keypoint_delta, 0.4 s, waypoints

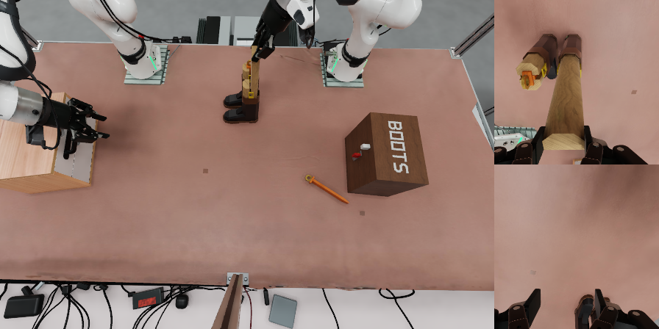R -480 651 355, 44 88 18, -31 -4 95, 66. L 25 539 564, -42 91 0, 2 1 -100, 46. Camera 936, 0 95 32, 100 0 0

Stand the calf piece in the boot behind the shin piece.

R500500500501500496499500504 L503602500498499540499500458
